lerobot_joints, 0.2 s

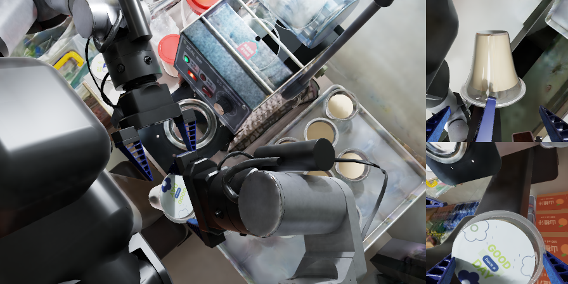R joints 30 -122 -59 -128 -155 80 -25, 145 -153 361, -33 38 -86, -36 -90 -25, 92. L joints -47 48 -32 -132 115 50 -91, 170 -101 376, -36 -90 -25, 76 -12 -64, 103. Camera 191 -191 951, 11 13 -99, 76 -65 0
{"right_j1.pos": 29.6, "right_j2.pos": -122.5, "right_j3.pos": -59.0, "right_j4.pos": -128.2, "right_j5.pos": -154.5, "right_j6.pos": 80.0, "right_j7.pos": -24.9, "right_grip.pos": 89, "left_j1.pos": -47.0, "left_j2.pos": 48.0, "left_j3.pos": -32.4, "left_j4.pos": -132.2, "left_j5.pos": 115.4, "left_j6.pos": 50.1, "left_j7.pos": -90.5, "left_grip.pos": 100}

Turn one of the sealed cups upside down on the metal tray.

{"right_j1.pos": 29.6, "right_j2.pos": -122.5, "right_j3.pos": -59.0, "right_j4.pos": -128.2, "right_j5.pos": -154.5, "right_j6.pos": 79.9, "right_j7.pos": -24.9, "right_grip.pos": 86, "left_j1.pos": -49.9, "left_j2.pos": 44.7, "left_j3.pos": -37.3, "left_j4.pos": -132.6, "left_j5.pos": 109.4, "left_j6.pos": 46.8, "left_j7.pos": -94.6, "left_grip.pos": 100}
